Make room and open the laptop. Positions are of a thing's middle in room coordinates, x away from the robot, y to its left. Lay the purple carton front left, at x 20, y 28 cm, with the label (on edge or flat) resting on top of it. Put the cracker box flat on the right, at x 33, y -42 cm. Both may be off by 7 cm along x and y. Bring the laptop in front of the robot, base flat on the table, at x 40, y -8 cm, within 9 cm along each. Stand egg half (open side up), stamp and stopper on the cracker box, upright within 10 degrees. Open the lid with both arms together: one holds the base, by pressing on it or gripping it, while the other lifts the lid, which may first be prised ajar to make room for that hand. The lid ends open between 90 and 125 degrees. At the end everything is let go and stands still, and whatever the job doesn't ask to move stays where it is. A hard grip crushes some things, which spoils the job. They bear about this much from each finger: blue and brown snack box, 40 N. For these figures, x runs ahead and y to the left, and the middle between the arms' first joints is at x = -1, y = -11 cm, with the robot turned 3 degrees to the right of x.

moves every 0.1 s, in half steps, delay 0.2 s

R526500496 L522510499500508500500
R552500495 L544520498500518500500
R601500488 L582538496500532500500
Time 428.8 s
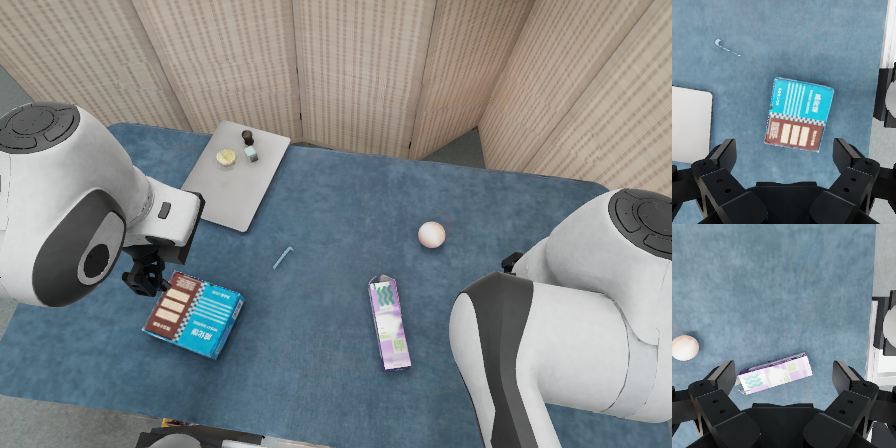C564 R566650285500600500481500402085e541565169 L438649309498600501483501401085e418564192

R641500484 L613558496498544498500
R673502479 L641578494496554499500
R687504481 L656590492496560499500
R684508486 L663596493494564499500
R674510489 L667596492494564499500
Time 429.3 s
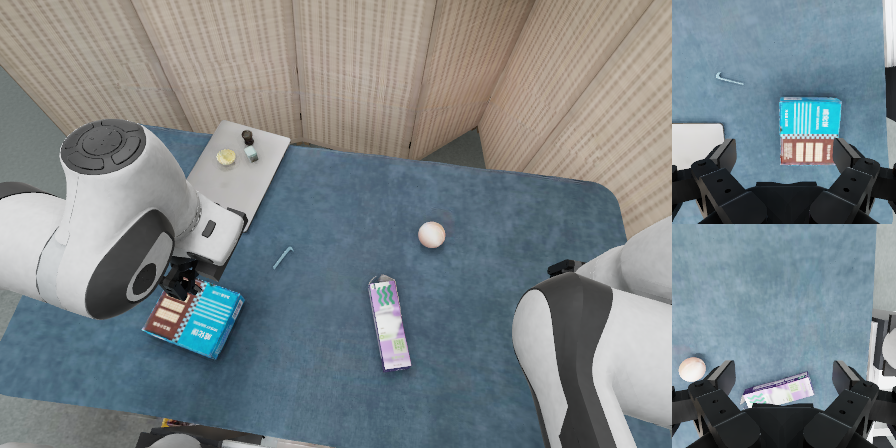C564 R585649281500600502480502402085e541564170 L454654309498600504462503407085e417563196

R643512496494498499500 L665596495492564497500
R615512500492498499500 L667592496492564497500
R573510504494496499500 L668588500492566499500
R543510504493496497500 L672586502492566499500
R523508503493496497500 L674588501492566499500
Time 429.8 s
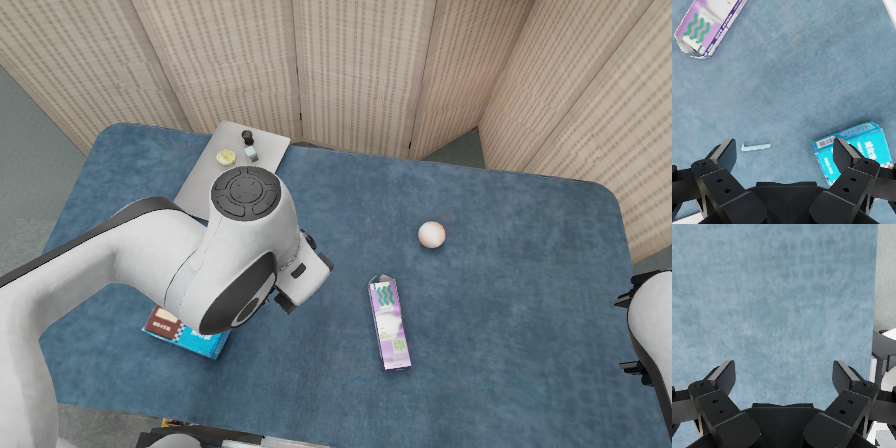C564 R611649278499600503479502402085e545561179 L483669306499600505429502430085e422558214

R512506502495496497500 L674590503492566501500
R510506501 L669596506492564501500
R510506501 L665602507494564503500
R510506501 L641612510494554503500
R507504503 L619620509496544503500
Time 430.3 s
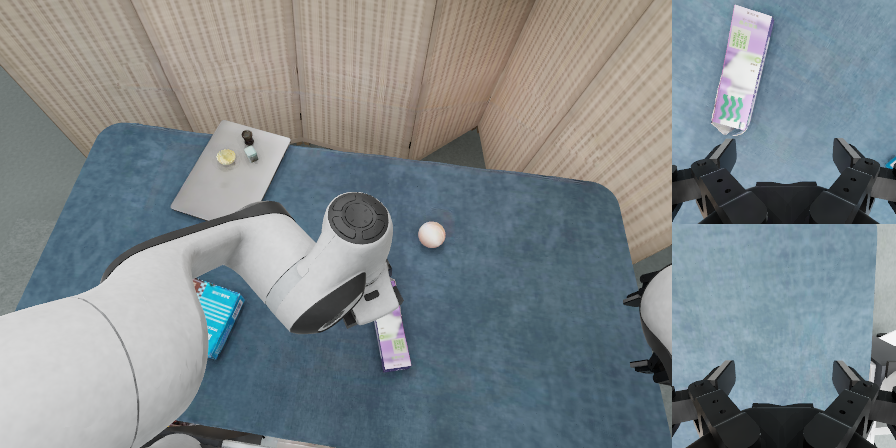C564 R614649279499600502480501402085e546560182 L513682304500600503407501464085e437558235

R505504503 L580612511496530501500
R502502502 L550602511496520501500
L526568510498512500500
L514538510500508500500
L507514509
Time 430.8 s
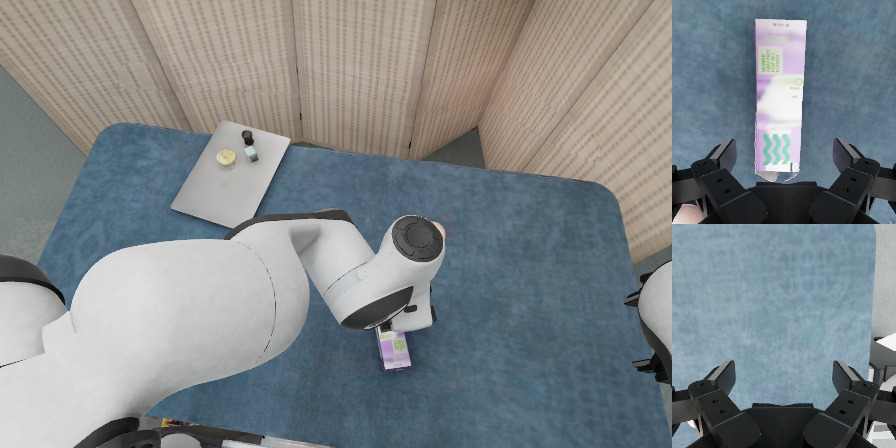C564 R615650279500600500481500402085e547559183 L530700304500600500401500485085e451565253

L505504509
L503502508
L501504506
L501506504
L501506504
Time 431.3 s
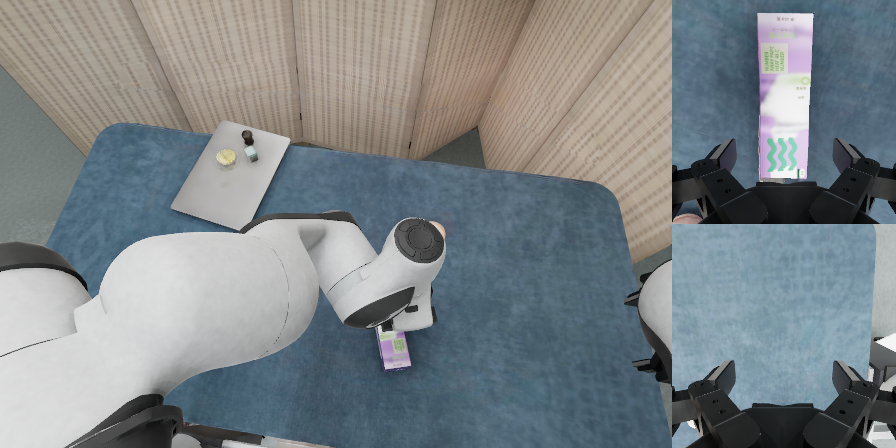C564 R615650279500600500481500402085e547559184 L531703305500600500401500487085e453567256

L500506502
L502506500
L502506500
L502504500
hold
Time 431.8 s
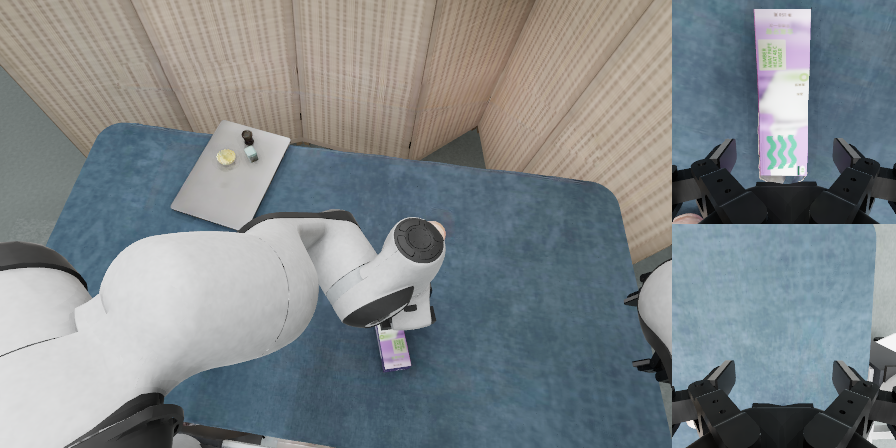C564 R615650279500600500481500402085e547559184 L531703305500600501401500488085e453567256

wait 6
L502526498
L501552496
L503572495
L503584495
L503578495
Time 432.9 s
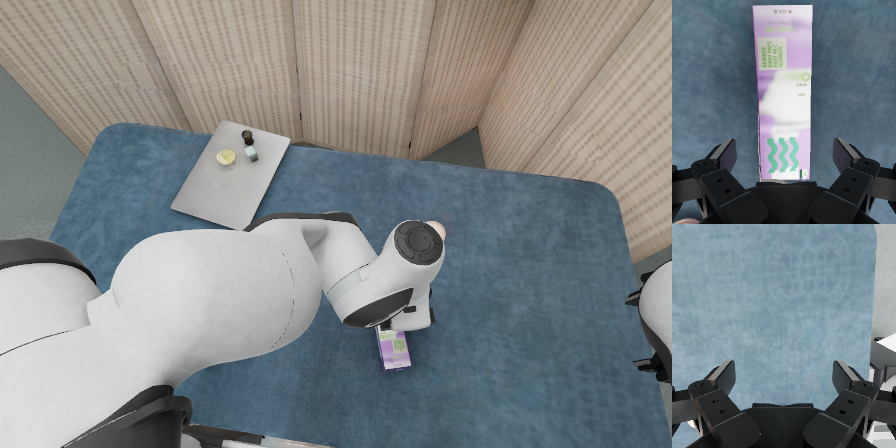C564 R615650279500600500481500402085e547559183 L531706305500600501401500489085e455569258

L504566497
L506538501
L506516501
L507502503502494500460
L506494501502494500460
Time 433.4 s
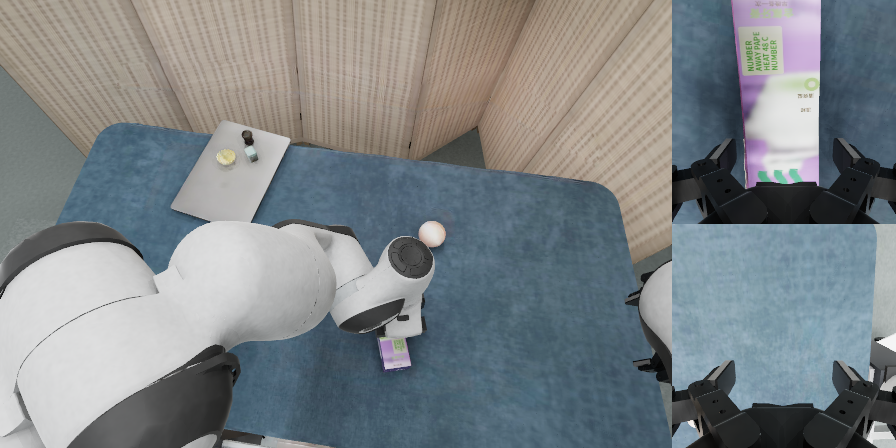C564 R615650279500600500481500402085e547559183 L530719305500600500400500490085e460575264

L504494501502494500460
L502496500502494500460
L500496498500496500460
L500498498500498500460
L498498498500498500460
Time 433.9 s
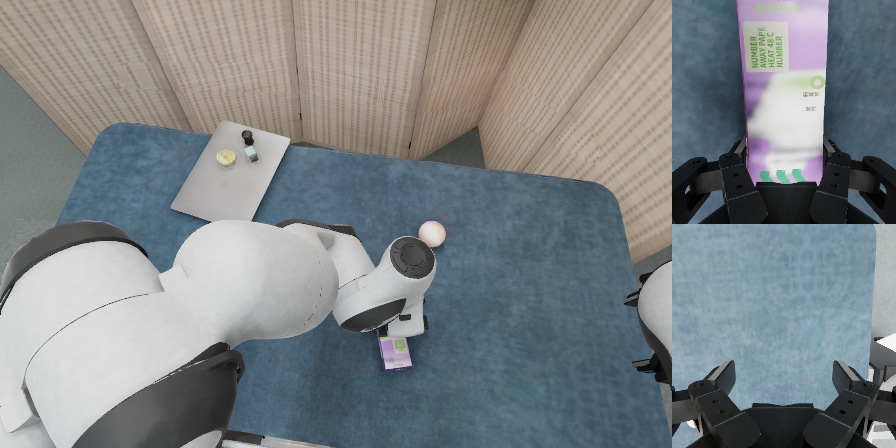C564 R615650279500600500482500402085e547559183 L531720305500600500401500489054e461575264

hold
L498476498
L498454498
L498436498
L495422497
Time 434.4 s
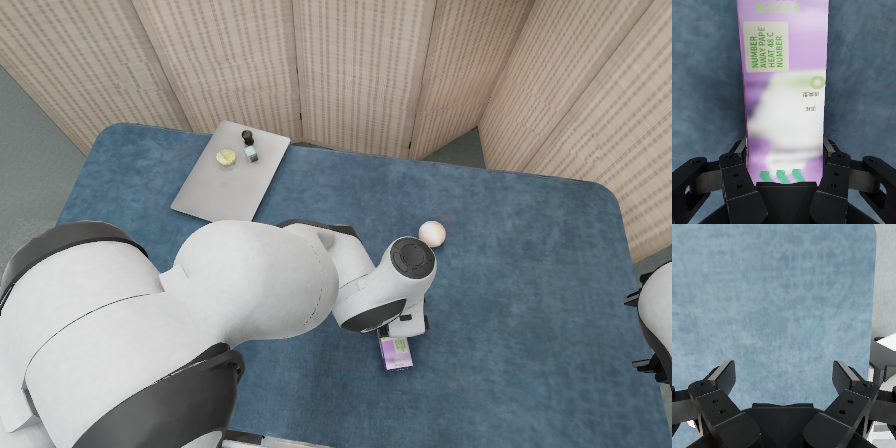C564 R615650279500600500482500402085e547559183 L532719305500600501401500488054e460575264

L493434493
L491452491
L488472490
L486488486494500501490
L486494488
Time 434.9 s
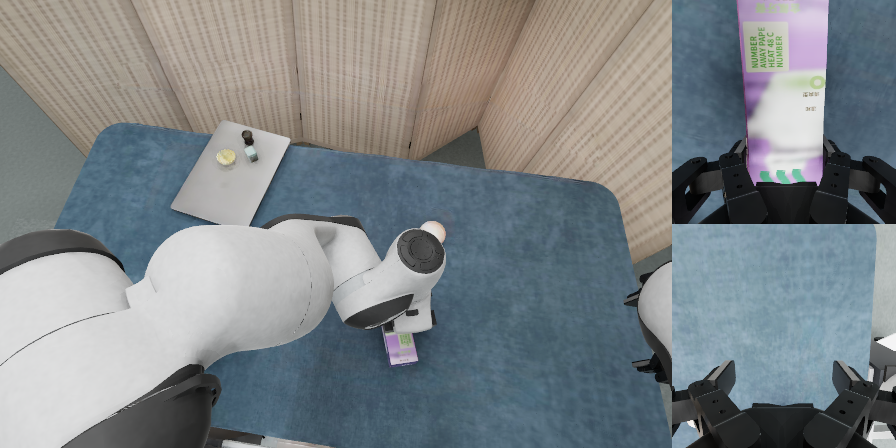C564 R615650279500600500482500402085e547559183 L533710307500600503401500488054e458571260

L489496492
L491494495
L495494497
L498494498
hold
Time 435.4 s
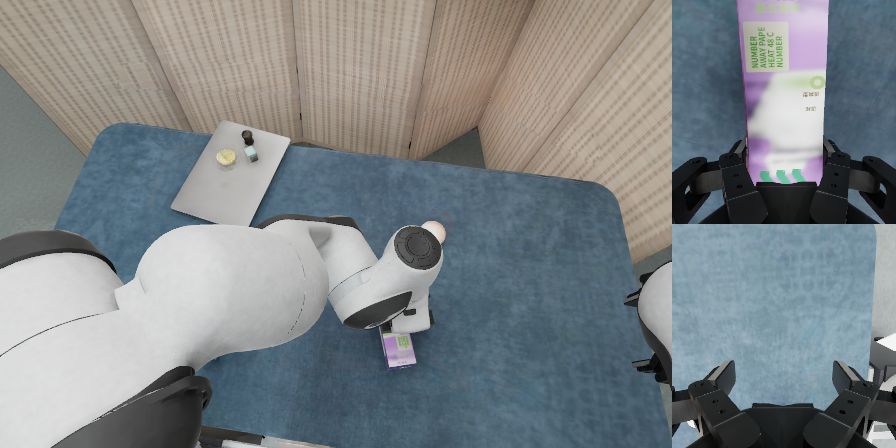C564 R615650279500600500482500402085e547559183 L531710305500600500401500488054e456570260

hold
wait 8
L502478502
L502452502
L475418510500494500490
L450390519500490500490
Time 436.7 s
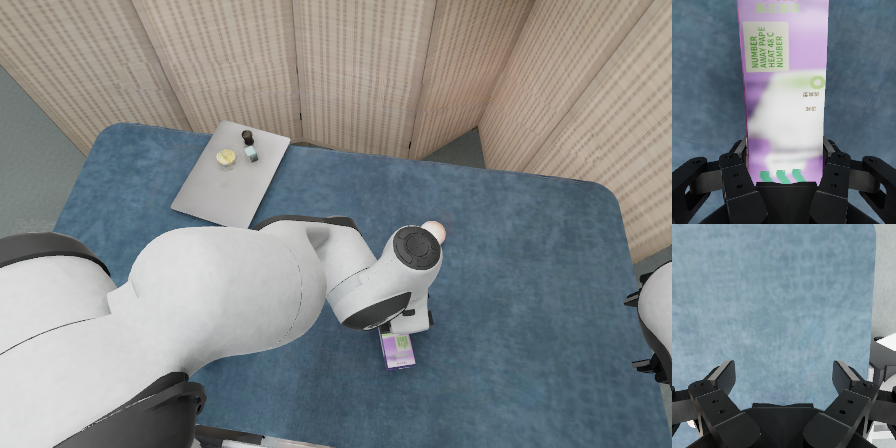C564 R615650279500600500481500402085e547559183 L531708305500600500401500488054e455569258

L400398535502482500490
L357420543504476499490
L322454540504472501490
L307480534502470502490
L305492524502468500490
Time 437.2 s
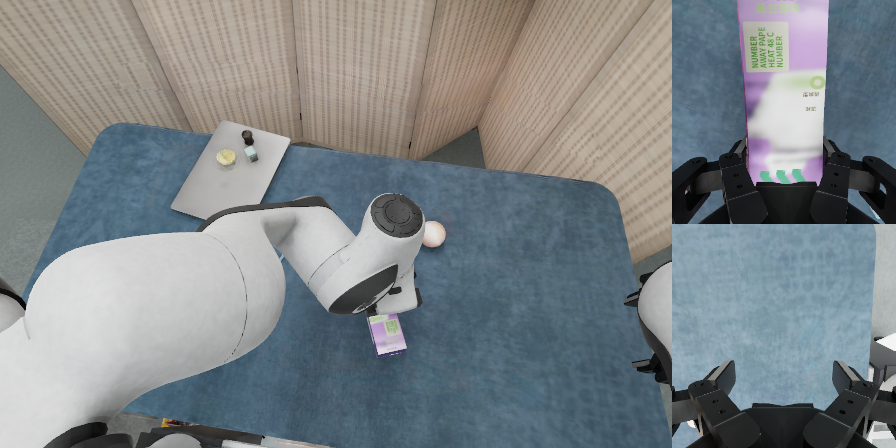C564 R615650279500600500481500402085e547559183 L519694310500600499402500479054e446563250

L311496519504466499490
L318494514506466497490
L320492510506466497490
L321490503506466497490
L322490499508466497490
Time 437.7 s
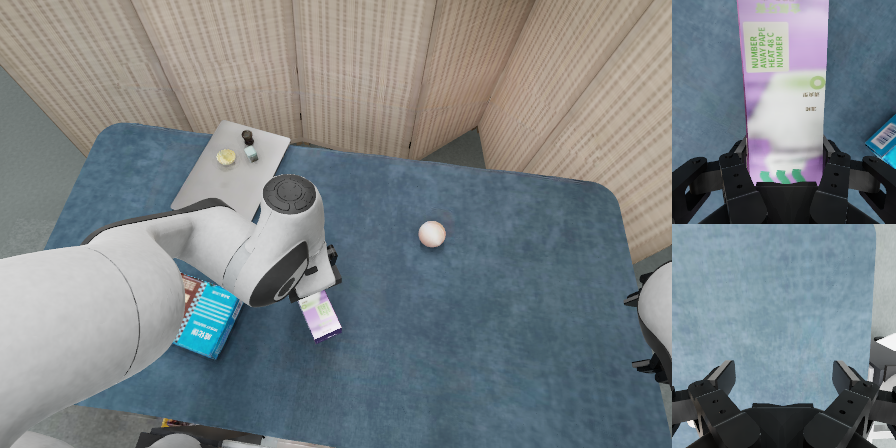C564 R615650279500600500481500402085e547559183 L483693315498600497409497459054e434558240

L323488491508466499490
L322488485508468499490
L323488477508468499490
L320490473508468501490
L319490465508468503490
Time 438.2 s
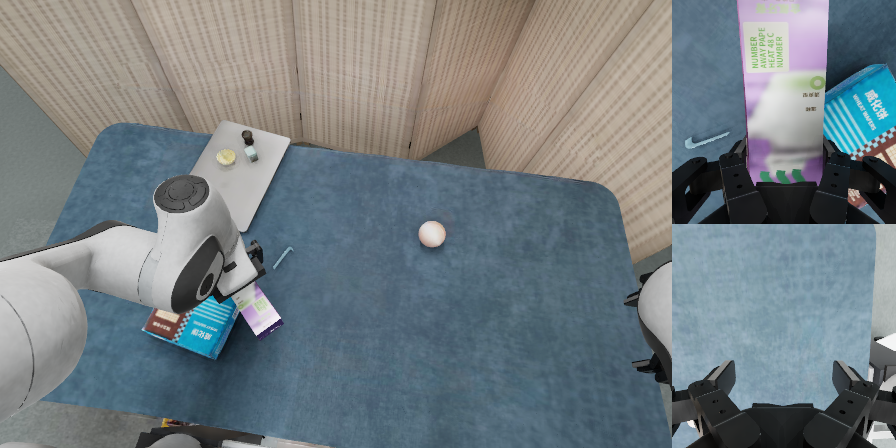C564 R615650279500600500481500402085e547559183 L450693314500600496420498440054e426556229

L320490459509470505490
L323490451509470505490
L324488444509470505490
L327494438507470505490
L329498434507470505490
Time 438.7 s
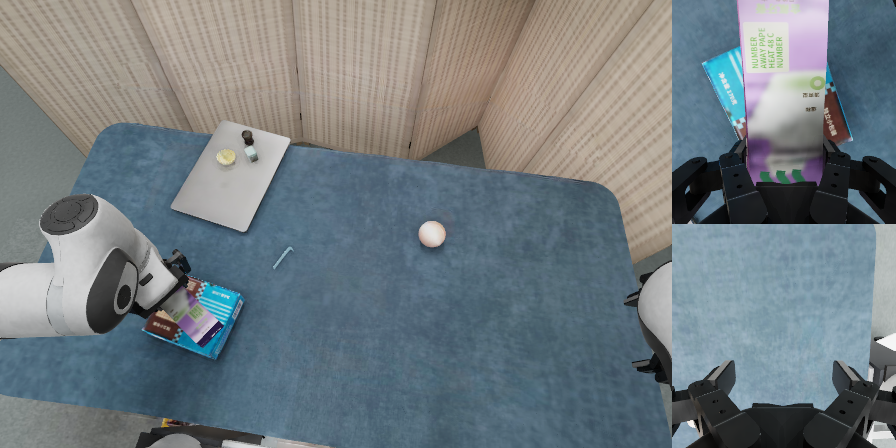C564 R615650279500600500481500402085e547559183 L417693306501600497435499424054e421557218

L340526430505472505490
L351552430505474505490
L392586451505482505490
L425614468501488504490
L458618486497496505490
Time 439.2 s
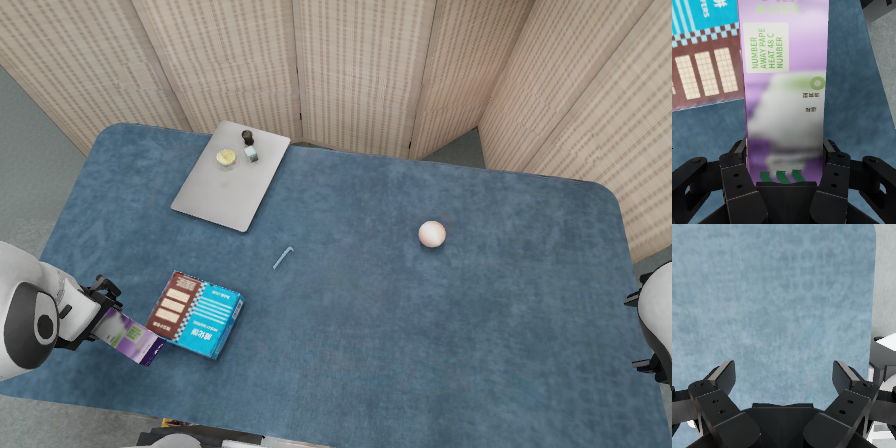C564 R615650279500600500481500402085e547559183 L388696294502600501452501412054e421558213

L473614496493500505490
L480596505493502505490
L481580509493502507490
L476554514495502507490
L474532516497502507490
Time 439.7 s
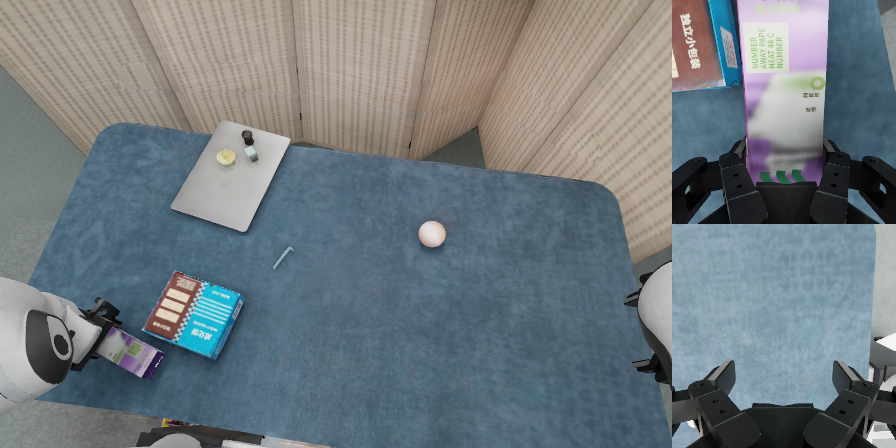C564 R615650279500600500481500402085e547559183 L384713289503600502456503410054e414557233

L474516518497502507490
L479508519499502506490
L480504519501502506490
L482506517501502506490
L486506514
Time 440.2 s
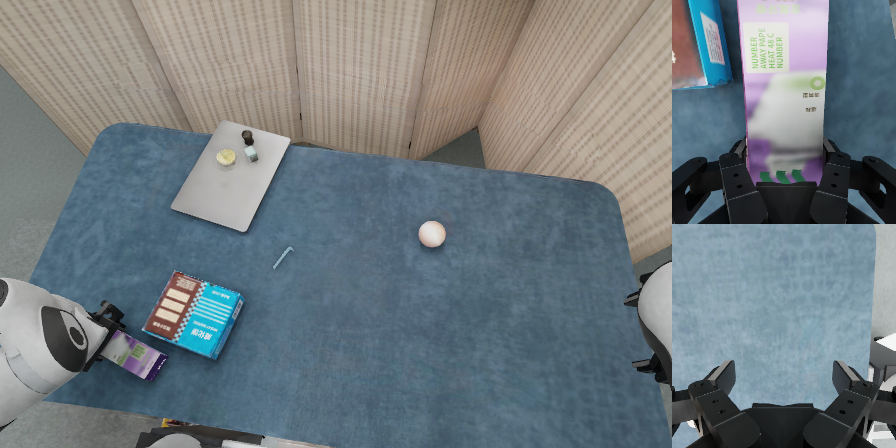C564 R615650279500600500481500402085e547559183 L382717289502600500455501410054e413559243

L489508508
L494508503
L496506501
hold
hold
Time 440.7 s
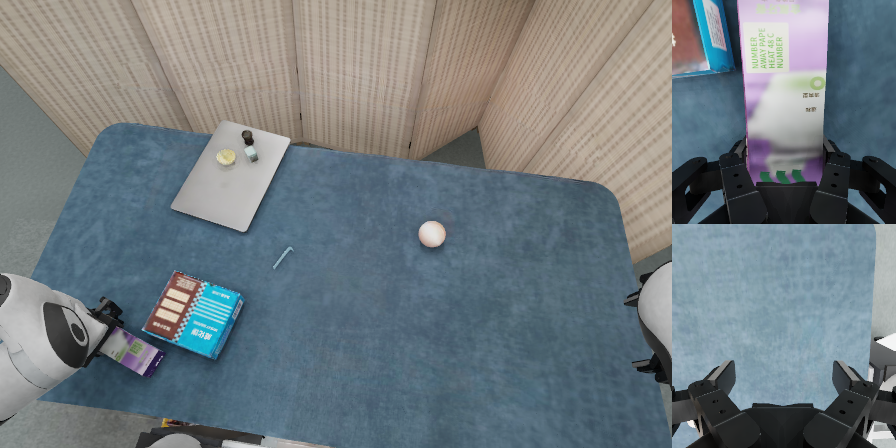C564 R615650279500600500481500402085e547559183 L381718291499600500454500411054e413559246

L502496500
L502496500
L502496500
L502496500
L502496500
L502496500
L502496500
L502494500500500500526
L502494500500500500526
L502494500500500500526
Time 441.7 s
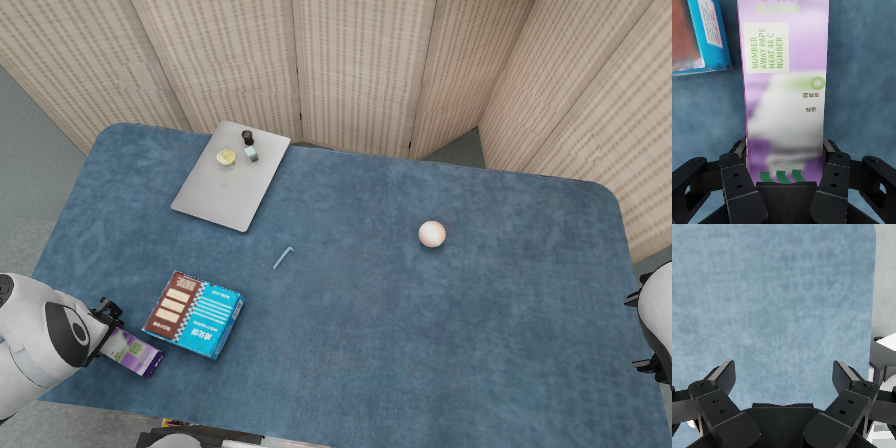C564 R615650279500600500481500402085e547559183 L380719291499600500454499411054e413560247

L504494501502500498519
L504472501502500498507
L504450501
L513418508
L522392515502496498500
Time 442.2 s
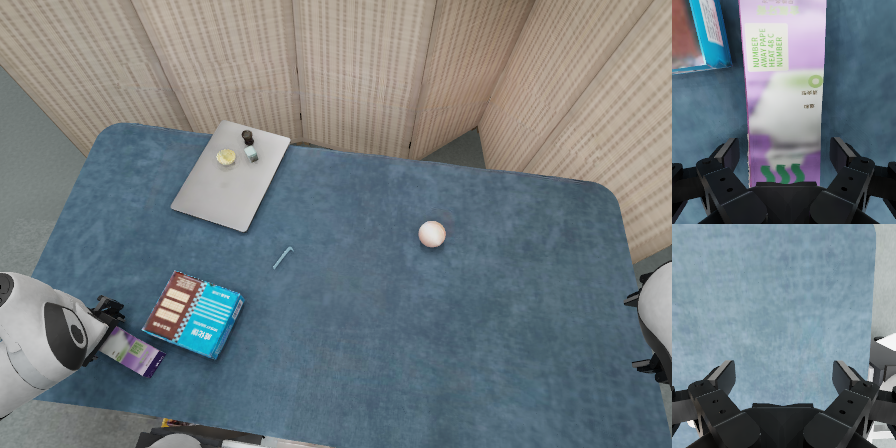C564 R615650279500600500481500402085e547559183 L380718291498600499454499411080e413559244

L552406551504490497500
L580428581504484499500
L594462594502484500504
L600492595496484499500
L582508579494488499505
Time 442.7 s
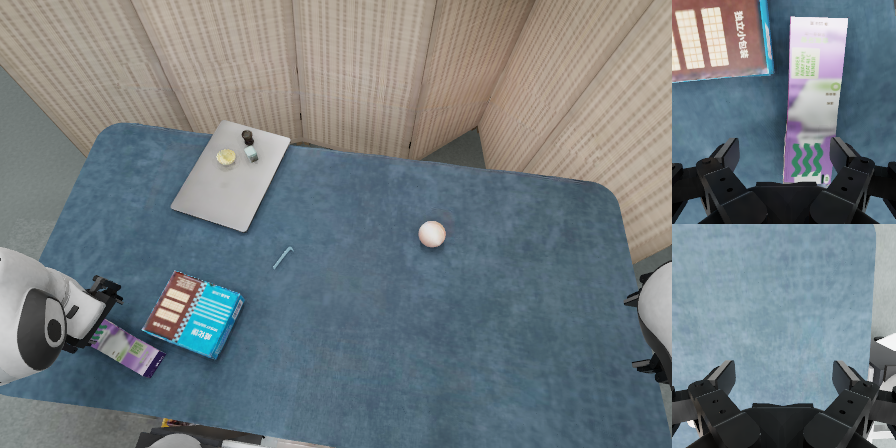C564 R615650279500600500481500402085e547559183 L385704297499600502458501409080e416557225

L562516564492488499500
L530522540490492499500
L511524523490494499500
L501524510490496499500
L501522504492496499500
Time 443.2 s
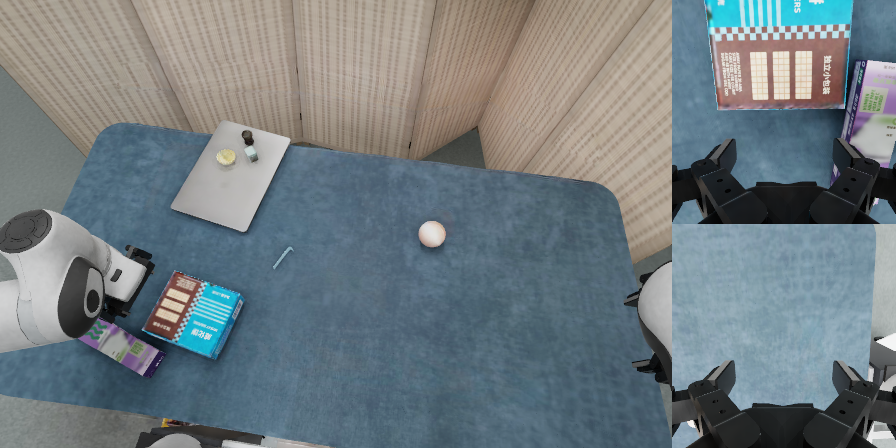C564 R615650279500600500481500402085e547559183 L400700311499600504465503406085e418557229

L503518504492498499500
L503518504494498499500
L503516506494500499500
L501514504
L501508504
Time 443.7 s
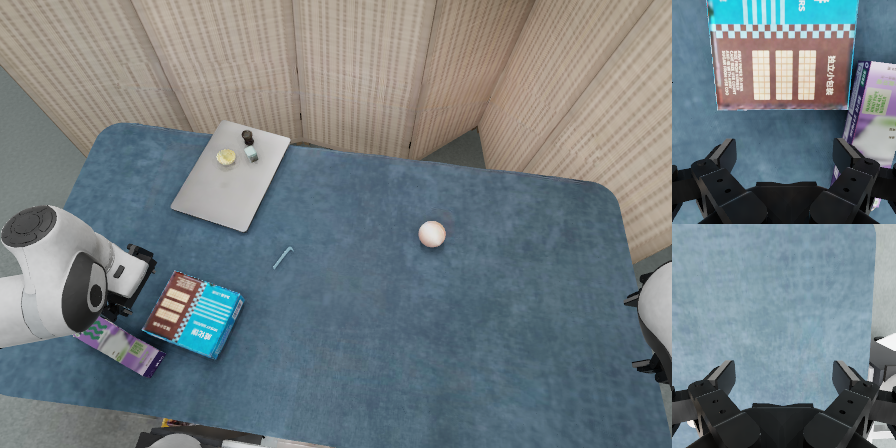C564 R615650279500600500481500402085e547559183 L400702312499600502466501406085e418557232

L498504502
hold
L500496498
L502494498
L501494496
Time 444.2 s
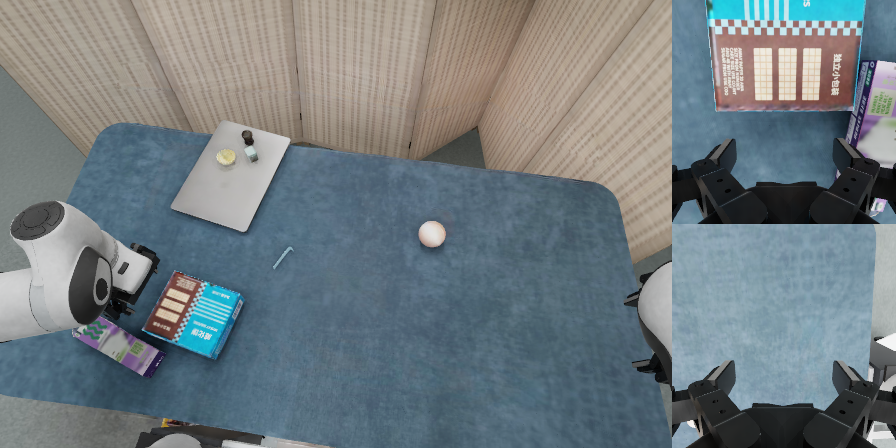C564 R615650279500600500481500402085e547559183 L400704312499600499467499406085e418557236

L501494496
L501494496
L501494496
L501494496
L501494496
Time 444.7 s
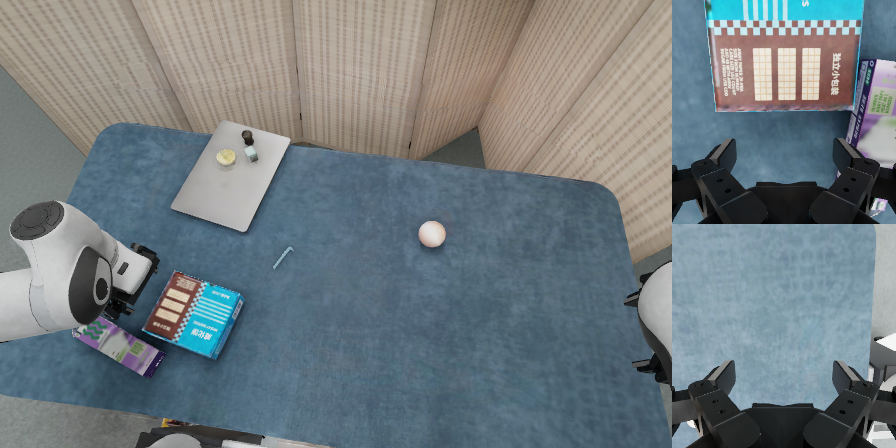C564 R615650279500600500481500402085e547559183 L400704312499600499466499406085e419557237

L501520496
L503546493
L507570491
L509590493
L517582492499498504500
L523564491497498505500
L531542493499498504500
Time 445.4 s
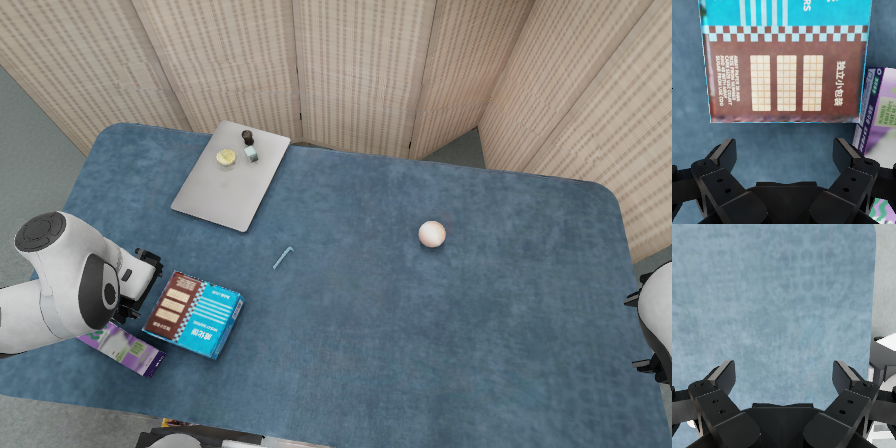C564 R615650279500600500481500402085e547559183 L402709311502600501466501406085e419558240

L538526499501496504500
L546518499501492504500
L552516497501490504500
L558514494501490504500
L562512493503492504500
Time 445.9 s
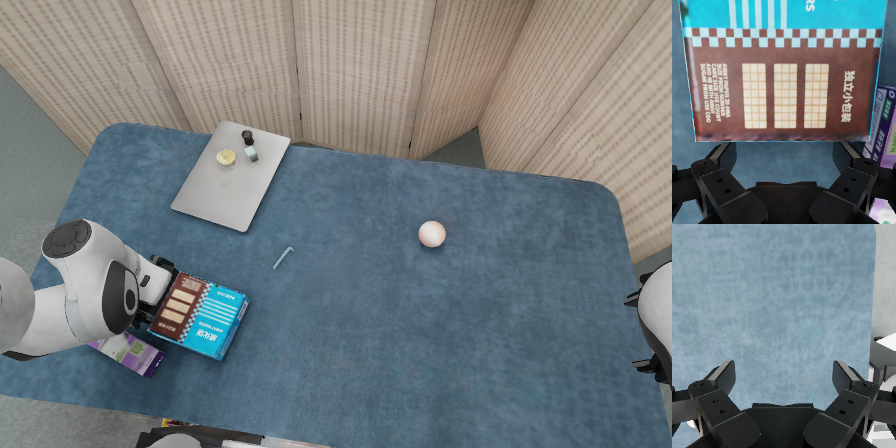C564 R615650279500600500481500402085e547559183 L408714310501600499467500406085e420559247

L565512491503492504500
L571510490503492504500
L577508489503490504500
L583506488503490504500
L589504487503490504500
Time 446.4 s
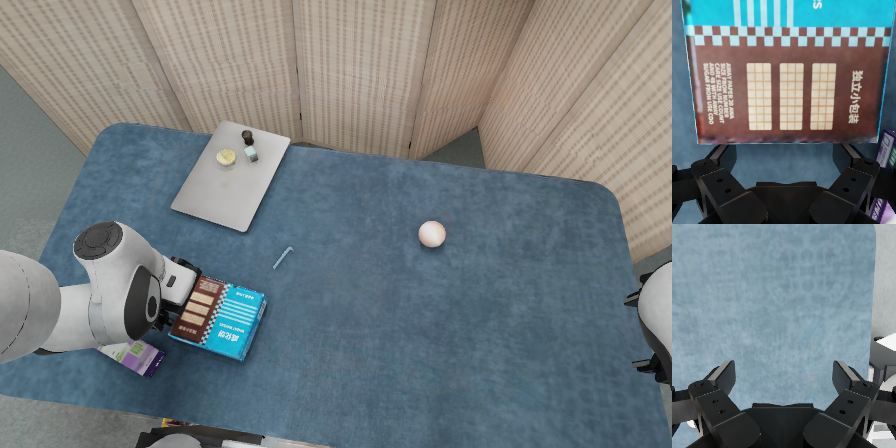C564 R615650279500600500481500402085e547559183 L419715309501600498471499404085e423559247

L595504486505490503500
L603502485505490503500
L609502486504488501500
L611502486504490501500
L613502488504490501500
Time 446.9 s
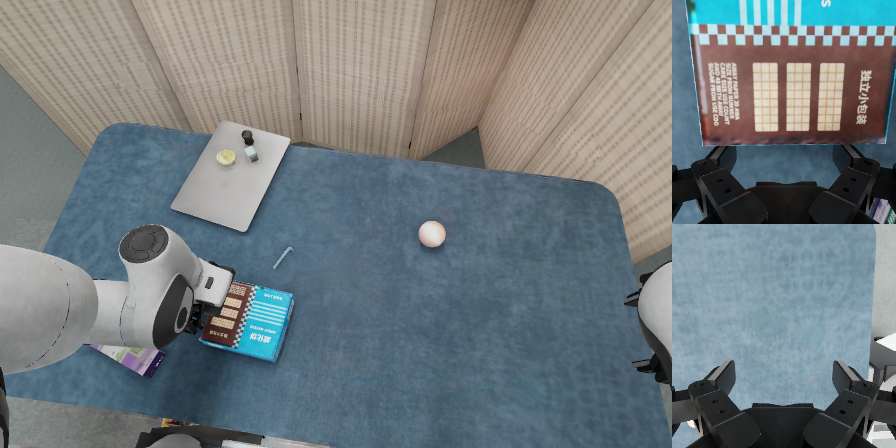C564 R615650279500600500481500402085e547559183 L435715307500600498477498403085e427559247

L614502490504490501500
L614502494504490501500
L615502500504490501500
L615506500502490502500
L617510501500492502500
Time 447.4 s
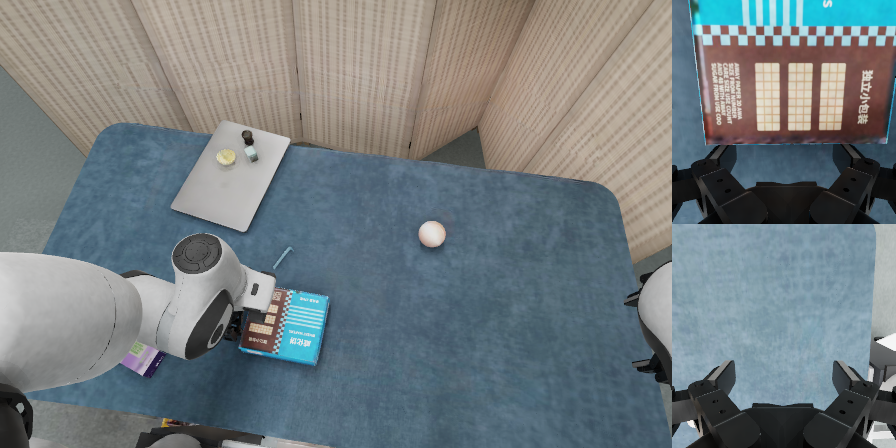C564 R615650279500600500481500402085e547559183 L456714304500600499482499402085e432559246

L617514499498494502500
L619520501
L619524501
L619528501498496502500
L621530501
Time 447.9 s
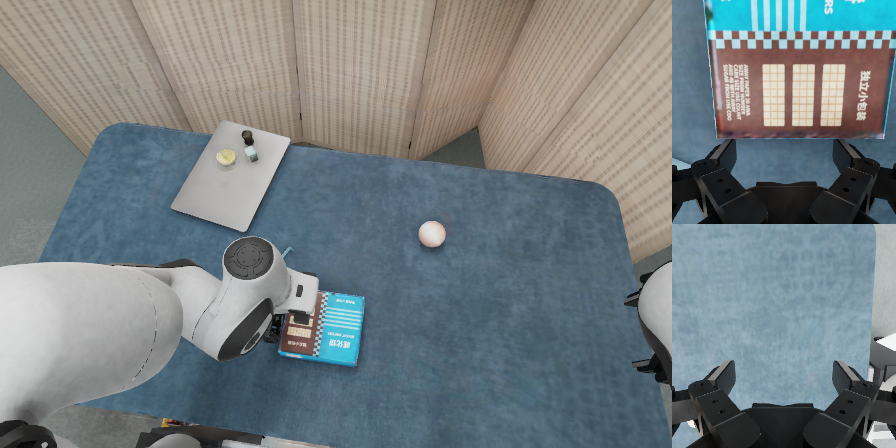C564 R615650279500600500481500402085e547559183 L476712303501600501485501401085e437559246

L621530501
L623530501
L624528503
L624530503
L624530503
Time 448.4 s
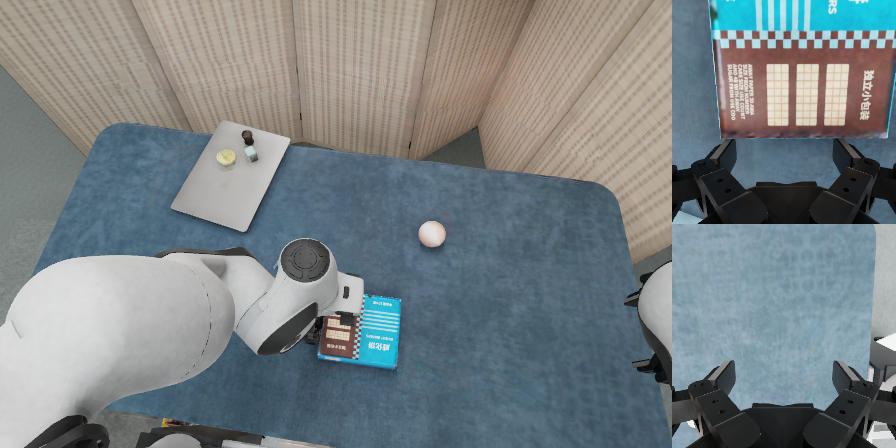C564 R615650279500600500481500402085e547559183 L496712302501600501486501401085e444562250

L624530503
L624532503
L626532504
L626532504
L626534504
